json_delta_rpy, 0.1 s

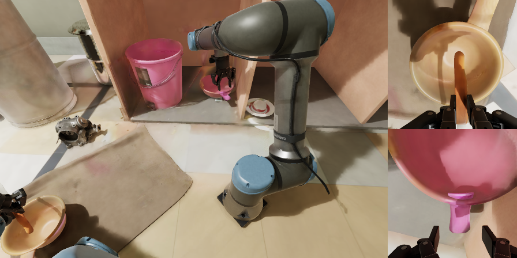R 484 -657 120, -27 1 -96, -28 -96 7, 64. L 354 324 149, 29 5 -96, -15 99 1, 18. Camera -128 -12 692, 57 -39 -72, -59 -81 -3

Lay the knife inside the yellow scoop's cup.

{"left": {"position": {"x": 3.1, "y": -0.3, "z": -18.9}, "grip": 0.00}}
